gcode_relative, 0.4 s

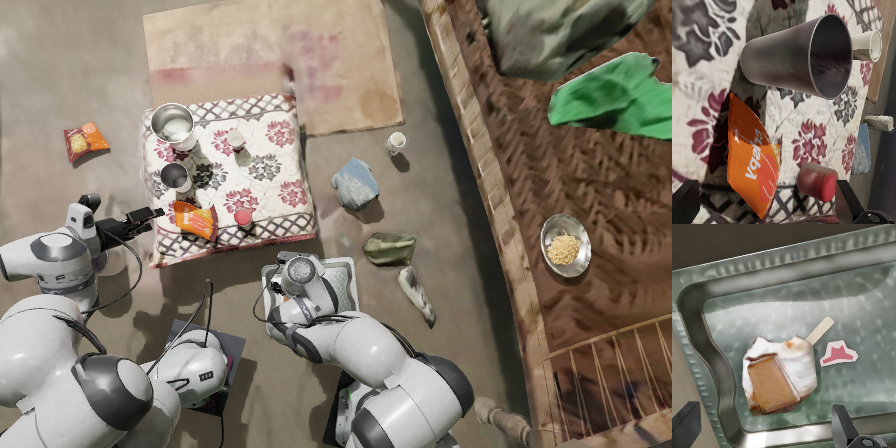R 253 54 107, -19 -4 -98, 19 -98 0, 88. L 346 477 271, 56 -50 -66, 50 -44 75, 88. Camera 289 115 1386, 17 -10 -98, 28 -95 15

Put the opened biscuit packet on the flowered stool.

T1 G91 G1 X-7.8 Y-3.4 Z-29.9 A0.1 B-0.1 C3.6 S88.2
